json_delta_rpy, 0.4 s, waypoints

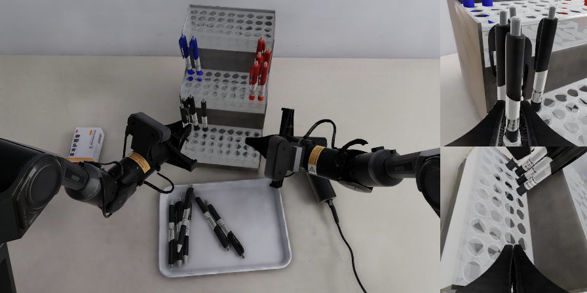R 423 -36 75, 45 80 -38, 74 -11 66, 0. L 439 114 95, 82 -52 -25, -53 -85 0, 12. Camera 12 5 718, 52 4 -85, 4 -100 -2

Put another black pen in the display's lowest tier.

{"right": {"position": {"x": -4.0, "y": -1.1, "z": -9.9}, "rotation": {"roll": -1.4, "pitch": 1.7, "yaw": 0.0}}, "left": {"position": {"x": -1.2, "y": 0.4, "z": -1.2}, "rotation": {"roll": 0.3, "pitch": 0.1, "yaw": -0.4}, "grip": 0.25}}
